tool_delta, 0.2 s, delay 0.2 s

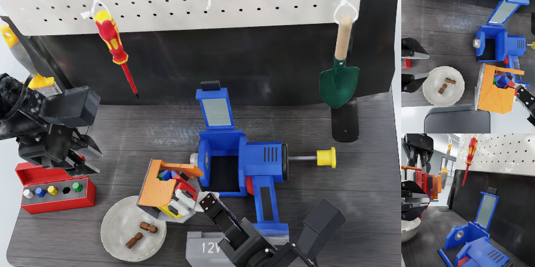R -116 691 292, -57 17 80, 27 96 -2, 7. L -315 656 370, 30 95 1, -7 3 -100, 22. Camera 856, -16 84 52, 98 19 0

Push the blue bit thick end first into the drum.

R500500500500500500493 L433494510501501492499
